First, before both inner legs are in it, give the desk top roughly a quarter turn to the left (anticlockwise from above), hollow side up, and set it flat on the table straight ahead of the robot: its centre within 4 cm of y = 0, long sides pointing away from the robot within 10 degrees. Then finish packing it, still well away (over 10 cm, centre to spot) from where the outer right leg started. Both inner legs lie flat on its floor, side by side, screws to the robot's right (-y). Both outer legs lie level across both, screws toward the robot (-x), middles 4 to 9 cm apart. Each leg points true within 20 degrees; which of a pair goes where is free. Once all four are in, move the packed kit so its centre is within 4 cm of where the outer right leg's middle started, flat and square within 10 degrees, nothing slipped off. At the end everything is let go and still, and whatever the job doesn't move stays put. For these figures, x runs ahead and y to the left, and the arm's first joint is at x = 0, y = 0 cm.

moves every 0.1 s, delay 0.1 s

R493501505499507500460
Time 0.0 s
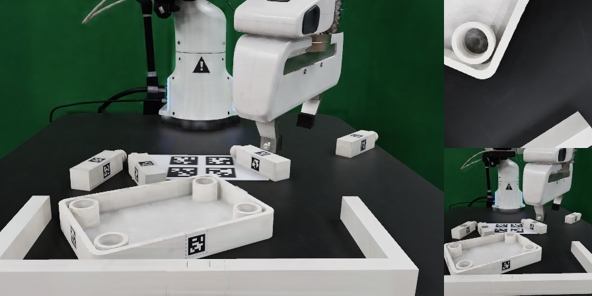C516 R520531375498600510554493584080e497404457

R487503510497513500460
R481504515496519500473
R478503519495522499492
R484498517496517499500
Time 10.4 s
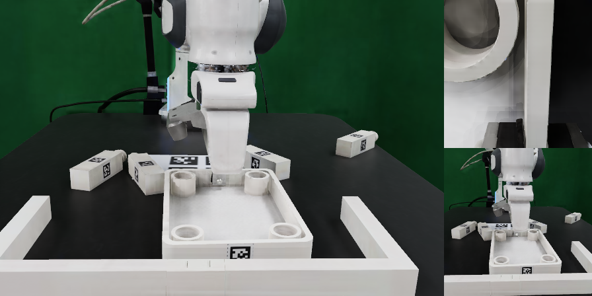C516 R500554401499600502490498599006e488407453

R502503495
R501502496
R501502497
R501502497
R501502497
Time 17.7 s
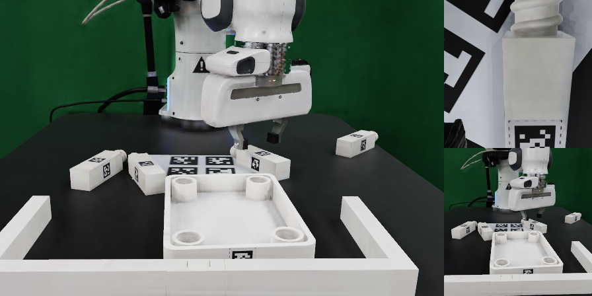C516 R516549428499600502582500558055e500398467

R503514500
R503513500
R503514500
R503512501
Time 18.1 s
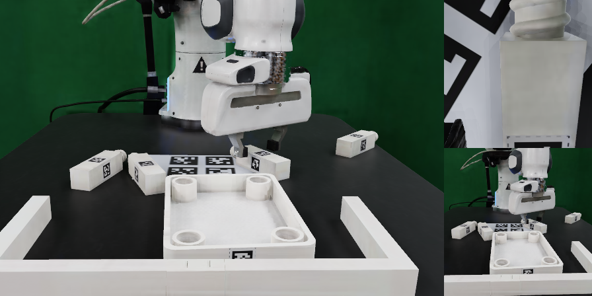C516 R516552428499600502582500558055e502400464

R503509501
R503506501
R502504501
R502502501
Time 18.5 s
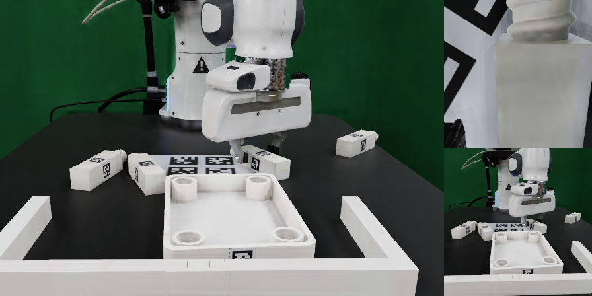C516 R516554428499600502582500558055e503402461

R502502501
R501502502
R500501502
hold
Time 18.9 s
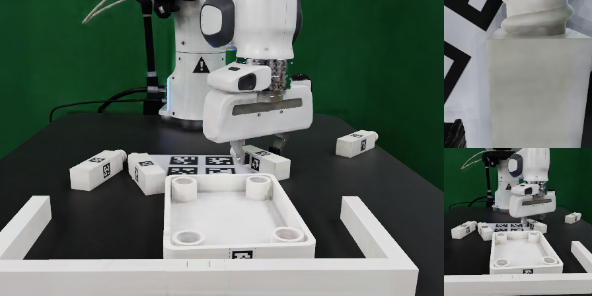C516 R517555428499600500582501557055e504403460

hold
hold
hold
R500499501500500499460
R500499501500500499460
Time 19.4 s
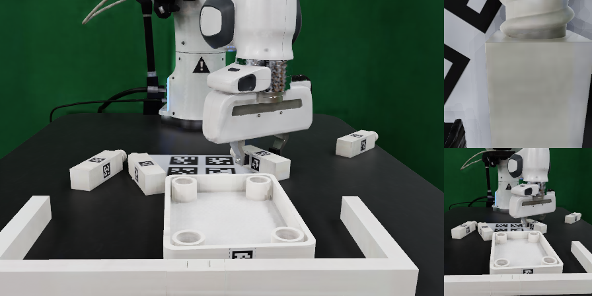C516 R517555428499600500582501557048e505403460

R500499501500500500475
R499499501501501500487
R499499501501501500487
R499499501501501500487
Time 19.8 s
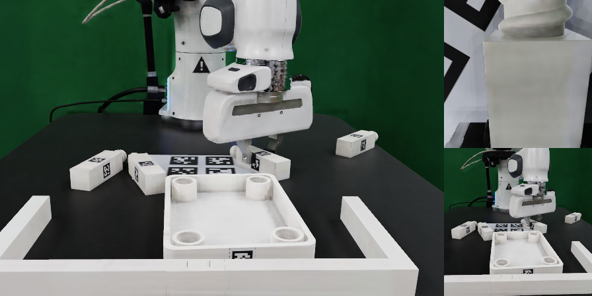C516 R517555428499600500582501557030e504403460

R500479501
R500459501
R499455499
R497455497
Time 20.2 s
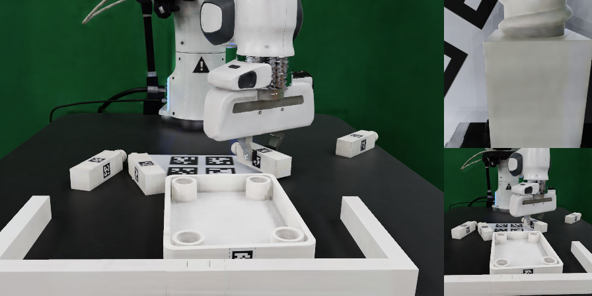C516 R518552428500600501583499556030e502401462

R494465497499497501490
R495475497499495501490
R496485491500491500490
R496490484501488500490
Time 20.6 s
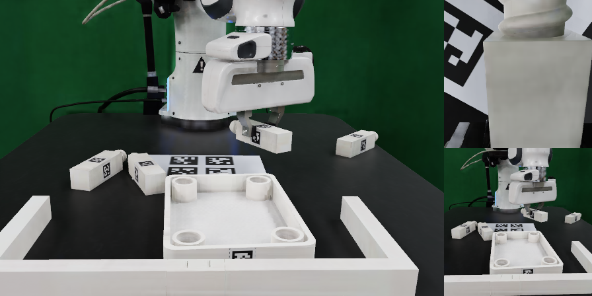C516 R516543426500600500582500557030e497395472

R495494471501483500490
R494495458501479501490
R497497462501483501490
R498501458501482501490
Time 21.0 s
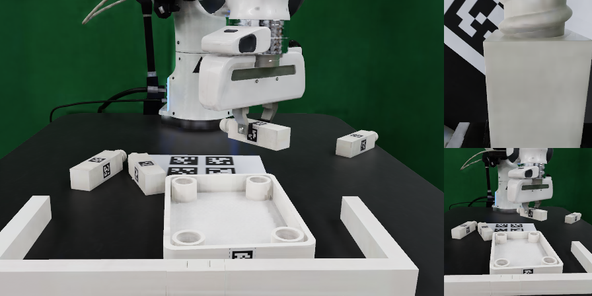C516 R514541421500600499573501569030e495394473

R499504456502479500490
R500506463502482500490
R499507458502481500490
R498507455502479500490
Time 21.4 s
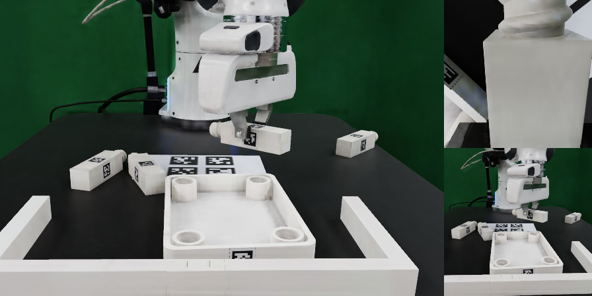C516 R512540410499600498559502580030e493395470

R500506462502482500490
R499505458502481500490
R499505455502479500490
R500505462502482500490
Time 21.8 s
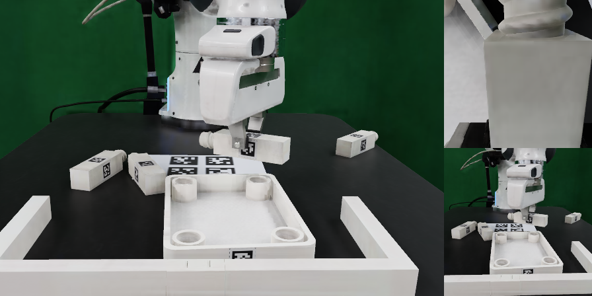C516 R509540399500600498542502591030e490399464

R499505458502481500490
R499506455502479500490
R501505462502482500490
R500505460502482500490
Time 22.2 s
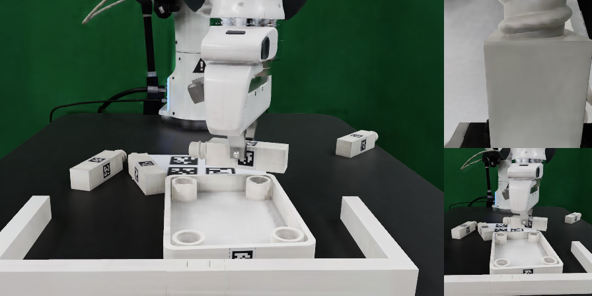C516 R508541390500600498527502596030e488401460

R500506461502482500490
R501505462502482500490
R502505470502487500490
R503505474502488500490
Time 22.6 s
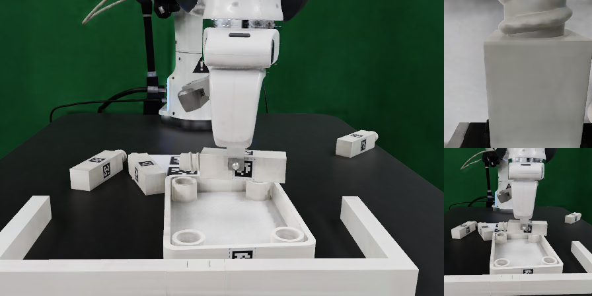C516 R506541379499600498510502600030e486405455

R503505477502489500490
R503504478502489500490
R503503479502491500490
R503503481502492500490
